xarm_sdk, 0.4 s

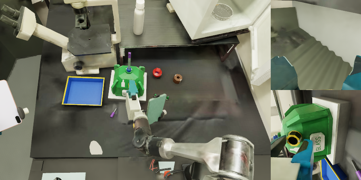R 369 -52 136, 90 0 -44, -43 11 -89, 38. L 300 473 170, 48 30 -82, -83 -12 -54, 25. Camera -2 10 846, 45 -10 -89, -12 -99 5
right.set_servo_cartesian([368.8, -51.6, 135.9, -116.1, 5.5, -92.7])
right.set_gripper_position(247)
left.set_servo_cartesian([300.3, 473.3, 169.5, -146.8, 11.2, -74.5])
left.set_gripper_position(162)

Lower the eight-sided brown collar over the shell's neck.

right.set_servo_cartesian([365.8, -53.5, 137.0, -115.9, 5.8, -93.3])
right.set_gripper_position(253)
left.set_servo_cartesian([300.2, 473.1, 169.4, -146.9, 11.2, -74.5])
left.set_gripper_position(165)
